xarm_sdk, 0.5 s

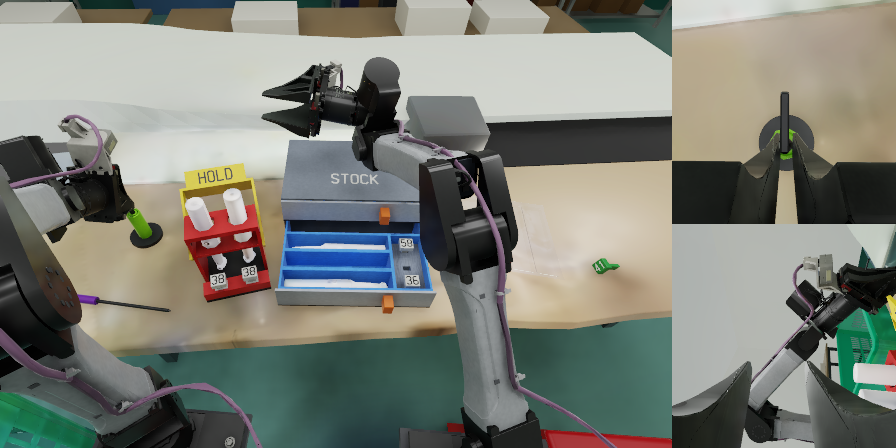R 457 136 296, 2 99 14, -5 14 -99, 39. L 371 428 112, 84 2 -55, 1 -100 -2, 9. Camera -69 -6 628, 64 3 -77, 7 -100 2
right.set_servo_cartesian([456.6, 136.0, 296.2, -82.2, 2.7, -0.6])
right.set_gripper_position(385)
left.set_servo_cartesian([371.2, 427.7, 112.0, -177.9, -56.6, -1.0])
left.set_gripper_position(86)

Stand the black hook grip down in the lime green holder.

right.set_servo_cartesian([456.7, 136.0, 296.2, -82.1, 2.7, -0.6])
right.set_gripper_position(387)
left.set_servo_cartesian([368.8, 427.6, 109.3, -179.7, -56.0, 1.2])
left.set_gripper_position(0)
